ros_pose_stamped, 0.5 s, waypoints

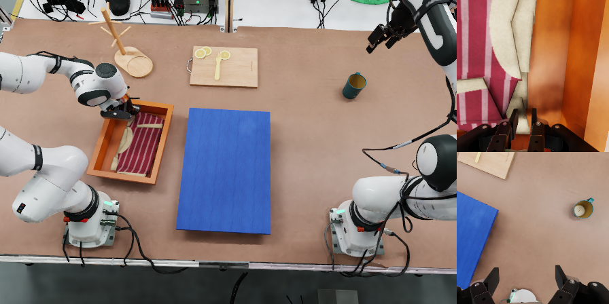R 437 -472 504, -4 16 -99, 41 -90 -16, 79. L 431 450 24, 5 5 -100, 6 100 6, 22. Camera -276 0 1282, 40 -1 -92, 3 -100 2
right_pose: {position: {x: 0.4369, y: -0.4724, z: 0.5041}, orientation: {x: -0.974, y: -0.212, z: 0.005, w: 0.083}}
right_gripper: {position: 0.0792}
left_pose: {position: {x: 0.4308, y: 0.4496, z: 0.0236}, orientation: {x: 0.030, y: 0.999, z: 0.028, w: 0.022}}
left_gripper: {position: 0.0224}

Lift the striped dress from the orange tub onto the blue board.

right_pose: {position: {x: 0.4371, y: -0.4725, z: 0.5041}, orientation: {x: -0.974, y: -0.212, z: 0.004, w: 0.083}}
right_gripper: {position: 0.0788}
left_pose: {position: {x: 0.4389, y: 0.4475, z: 0.0190}, orientation: {x: 0.028, y: 0.999, z: 0.022, w: 0.024}}
left_gripper: {position: 0.0228}
